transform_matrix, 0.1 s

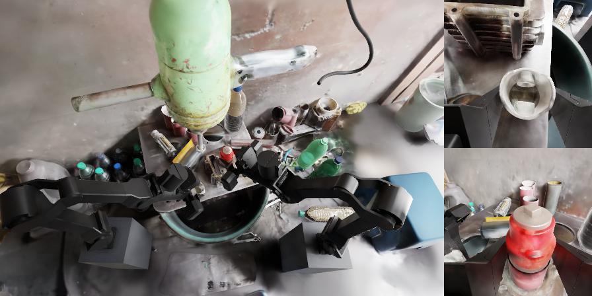R 256 -22 115, 58 76 -30, 79 -61 0, 41. L 167 72 25, 33 -59 -74, -87 -50 1, 43. Camera -126 1 835, 50 -1 -87, 2 -100 2
right matrix: 0.183 0.795 0.579 0.256 0.232 -0.607 0.760 -0.022 0.955 -0.005 -0.296 0.115; gripper: 0.041
left matrix: 0.372 -0.866 0.333 0.167 -0.636 -0.499 -0.588 0.072 0.676 0.007 -0.737 0.025; gripper: 0.043

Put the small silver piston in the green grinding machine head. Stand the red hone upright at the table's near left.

right matrix: 0.180 0.795 0.580 0.256 0.228 -0.607 0.761 -0.022 0.957 -0.005 -0.291 0.118; gripper: 0.000
left matrix: 0.372 -0.866 0.335 0.164 -0.639 -0.501 -0.584 0.077 0.673 0.004 -0.739 0.032; gripper: 0.000
